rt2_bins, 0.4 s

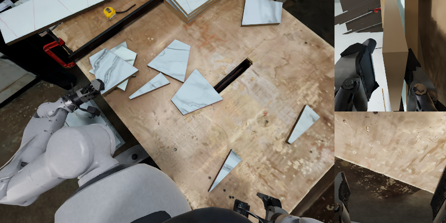R 317 -237 151, 6 -8 -100, 79 61 -1, 95. L 86 541 54, 100 0 -9, -9 0 -100, 27. Camera 167 119 755, 14 19 -97, 82 -58 0

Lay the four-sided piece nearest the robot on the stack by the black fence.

0 128 128 128 128 128 128 54 127 128 124 128 173 128 108
